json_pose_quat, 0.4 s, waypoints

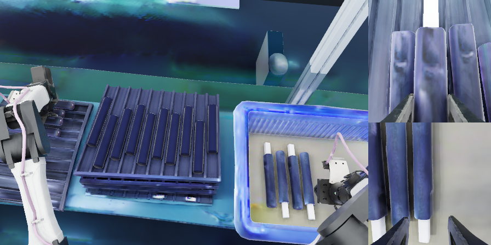R 289 -459 143, 32 2 -95, 4 -100 -1, 37. L 471 521 81, 0 61 -80, 100 -5 -4, 31. Camera 8 -46 1051, 46 3 -89, 10 -100 2
{"right": {"position": [0.289, -0.459, 0.143], "rotation": [0.008, -0.987, -0.017, -0.162], "gripper": 0.037}, "left": {"position": [0.471, 0.521, 0.081], "rotation": [0.233, -0.692, -0.647, -0.220], "gripper": 0.031}}

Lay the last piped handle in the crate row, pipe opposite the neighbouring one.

{"right": {"position": [0.288, -0.459, 0.142], "rotation": [0.008, -0.987, -0.018, -0.162], "gripper": 0.036}, "left": {"position": [0.476, 0.527, 0.102], "rotation": [0.235, -0.683, -0.650, -0.236], "gripper": 0.000}}
